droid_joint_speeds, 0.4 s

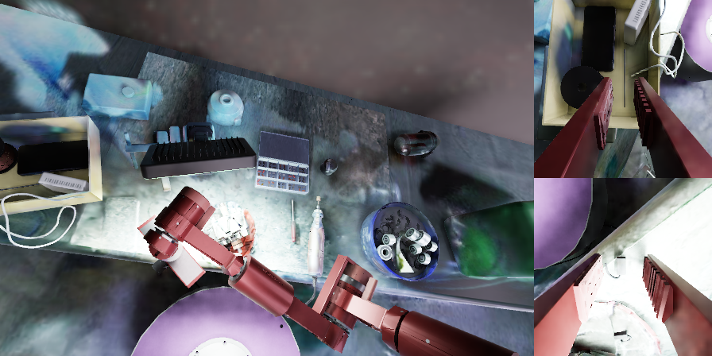R joints 152 -106 -130 -78 3 105 -76, 390 34 19, 0 0 -100, 88 48 0, 33. L joints 5 77 -86 -87 -50 123 65, 616 390 246, 0 -47 -88, -100 -1 0, 17. Base. Head -20 72. Camera 327 -21 744, 28 -30 -91, -26 -94 22

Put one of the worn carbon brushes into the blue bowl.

[-0.02, -0.01, 0.03, 0.02, -0.04, -0.04, -0.04, 0.64, 0.00, 0.00, 0.00, 0.00, 0.00, 0.00, 0.00, 0.82, 0.000, 0.000, 0.000, 0.00, 0.00]
